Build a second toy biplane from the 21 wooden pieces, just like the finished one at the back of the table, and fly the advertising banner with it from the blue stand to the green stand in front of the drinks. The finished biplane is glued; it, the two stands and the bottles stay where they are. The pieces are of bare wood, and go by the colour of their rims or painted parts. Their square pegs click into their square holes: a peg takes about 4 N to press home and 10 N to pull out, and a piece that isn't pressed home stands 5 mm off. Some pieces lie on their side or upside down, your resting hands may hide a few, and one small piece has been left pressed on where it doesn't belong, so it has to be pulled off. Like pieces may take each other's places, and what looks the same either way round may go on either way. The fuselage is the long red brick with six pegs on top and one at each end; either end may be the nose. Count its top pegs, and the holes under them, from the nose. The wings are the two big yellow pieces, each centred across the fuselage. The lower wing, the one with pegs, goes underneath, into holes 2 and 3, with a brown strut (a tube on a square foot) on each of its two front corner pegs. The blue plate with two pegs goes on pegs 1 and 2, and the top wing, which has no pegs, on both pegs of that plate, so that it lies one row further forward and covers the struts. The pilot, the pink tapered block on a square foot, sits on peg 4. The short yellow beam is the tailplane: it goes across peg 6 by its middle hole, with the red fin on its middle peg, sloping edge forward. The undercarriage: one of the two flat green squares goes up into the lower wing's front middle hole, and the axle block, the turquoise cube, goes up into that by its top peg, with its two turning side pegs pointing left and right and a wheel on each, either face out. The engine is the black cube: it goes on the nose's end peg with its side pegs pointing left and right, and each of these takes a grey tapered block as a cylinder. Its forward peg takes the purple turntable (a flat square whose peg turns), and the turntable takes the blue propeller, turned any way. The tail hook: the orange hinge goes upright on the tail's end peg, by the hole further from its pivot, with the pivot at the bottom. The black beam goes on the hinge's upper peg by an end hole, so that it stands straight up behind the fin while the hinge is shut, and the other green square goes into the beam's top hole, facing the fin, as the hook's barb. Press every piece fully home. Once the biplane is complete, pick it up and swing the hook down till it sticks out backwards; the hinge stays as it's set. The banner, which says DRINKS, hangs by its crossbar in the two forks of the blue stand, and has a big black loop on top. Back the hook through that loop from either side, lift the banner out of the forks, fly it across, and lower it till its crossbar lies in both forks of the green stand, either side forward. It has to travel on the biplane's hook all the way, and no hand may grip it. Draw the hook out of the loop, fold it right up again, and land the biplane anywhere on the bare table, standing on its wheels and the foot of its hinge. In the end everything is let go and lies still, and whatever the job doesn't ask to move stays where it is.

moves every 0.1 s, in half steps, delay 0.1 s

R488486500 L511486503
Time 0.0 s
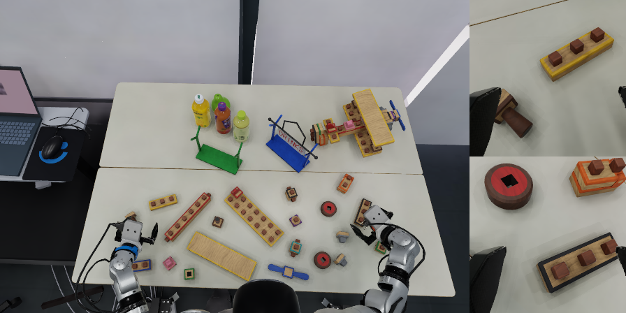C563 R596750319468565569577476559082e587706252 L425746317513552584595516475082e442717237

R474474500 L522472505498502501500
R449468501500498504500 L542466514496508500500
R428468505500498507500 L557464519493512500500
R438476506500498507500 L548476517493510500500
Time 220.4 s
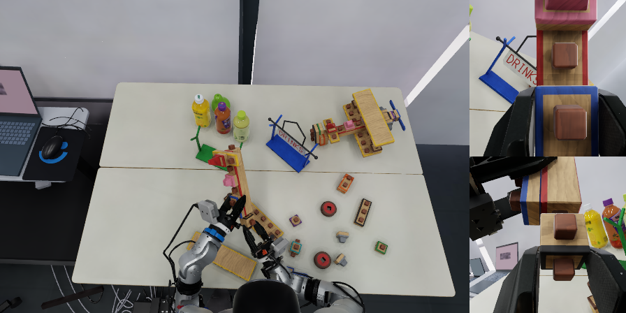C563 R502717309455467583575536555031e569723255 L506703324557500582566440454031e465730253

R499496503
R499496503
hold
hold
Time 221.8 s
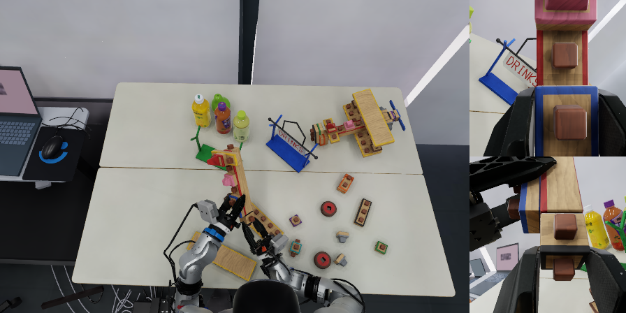C563 R502715311454468583575537555031e569722257 L506703324557499582565440454031e465730253

R503486505 L507514496495504503490
R503486505 L507514496495504503490
R503486505 L509514495495504503490
R503486505 L507512496
R505488504 L507512496
R505488504 L507514496
R504488502 L507514496497504502490
R502494503501500502490 L505510497
R499500503497500499490 L501508497498502501490
L499504498
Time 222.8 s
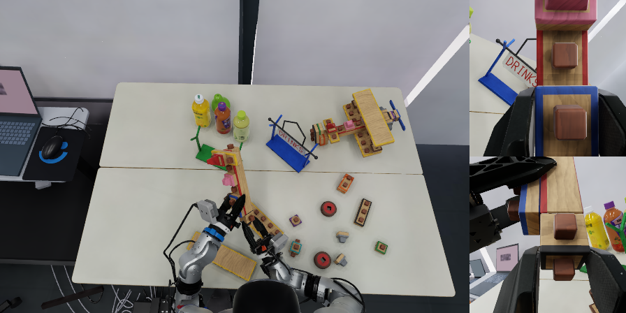C563 R502714312454467583575537556031e569722257 L505703324557498582565440454031e465730253

L499502498500500500490
L502502496
L503504498
L505506497
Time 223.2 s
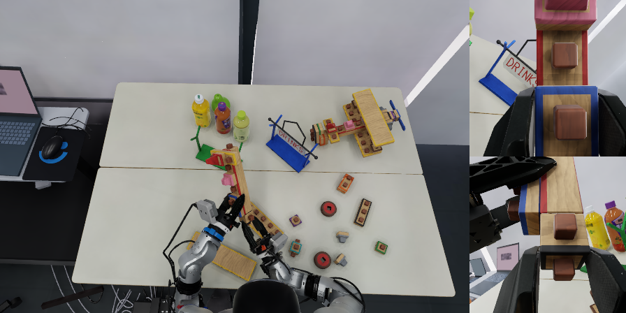C563 R501714312454468583574537556031e569722257 L505702324556498583565440454031e465730253

L503506498
L503506498
L503506498
L503506498
L503504498
L503504498
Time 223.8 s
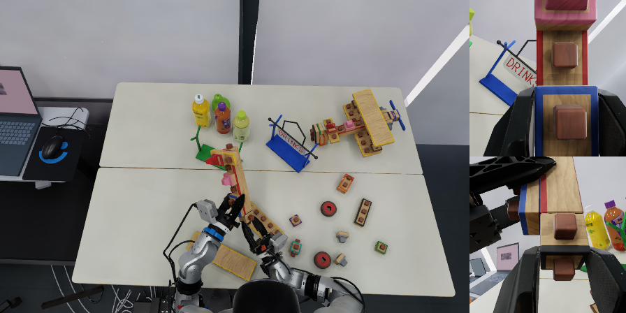C563 R501714312454468583574537556031e569722257 L505702324556498583565440454031e465730253

L502502499
L502504499
R500496500499500503490 L503504498
R502498499 L502502499
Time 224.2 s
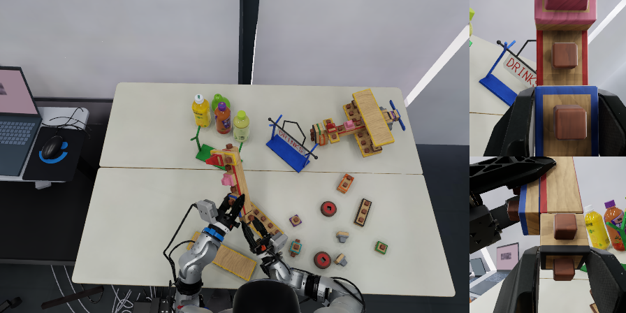C563 R501714312454468583575537556031e569722257 L505703324556498583565440454031e465730253

R501502497
R502502496
R502504496
R502504496
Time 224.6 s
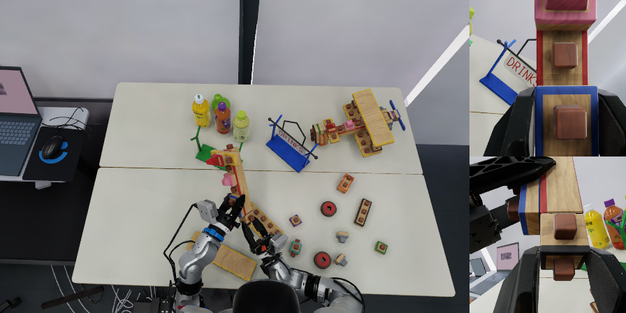C563 R501715312454468583574538555031e569722257 L505703324556498583565440454031e465730253

R502504496
R502504496
R501504494
R503504493
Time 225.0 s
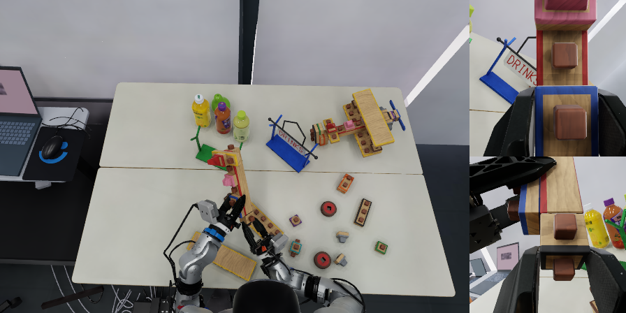C563 R502715311454468583574538555031e569722257 L506703324557499582566440454031e465730253

R503506493
R500506493
R500506493 L497496499
R502508492 L496496500
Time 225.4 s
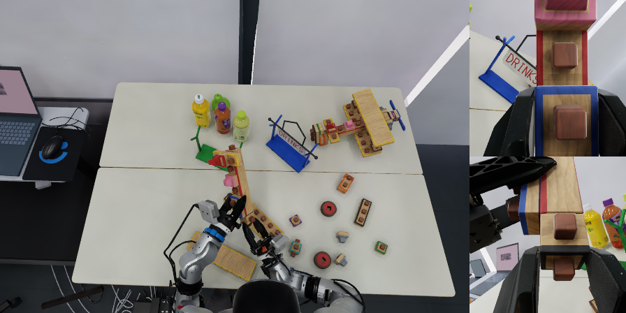C563 R502715311455468583574538555031e569722256 L506704324558500582565440454031e465730253

R502508492 L497496502
R502508492 L497496502
R501508490 L497496502
R501508490 L497496502
